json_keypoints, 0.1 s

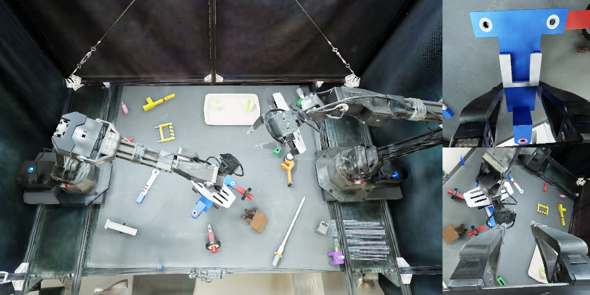R -6 -106 342, -8 75 -66, 85 40 34, 33. L -92 16 76, 1 1 -100, -62 -78 -1, 44. Camera -319 -5 974, 41 -2 -91, -2 -100 2
{"right": {"points": [4.0, -195.5, 420.6, -28.6, -116.2, 332.7, 16.4, -95.2, 350.8]}, "left": {"points": [-93.2, 14.3, 196.5, -112.1, -9.1, 76.0, -72.4, 40.9, 76.9]}}

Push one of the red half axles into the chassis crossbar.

{"right": {"points": [-1.2, -191.8, 431.5, -35.0, -112.8, 343.6, 9.3, -90.4, 362.9]}, "left": {"points": [-93.0, 17.5, 202.5, -100.0, 9.9, 82.5, -86.8, 25.0, 82.5]}}
